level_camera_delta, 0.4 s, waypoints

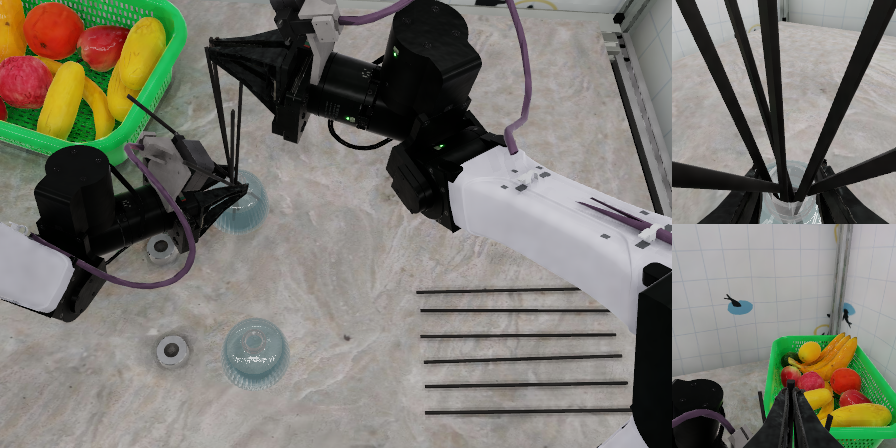R -62 419 380, -95 -1 30, 30 2 95, 3. L -69 633 372, 82 21 53, 54 -1 -84, 29. Camera 708, 8 89 45, 100 -9 0

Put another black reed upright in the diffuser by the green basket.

R500524504493502495497 L500500500500500500490
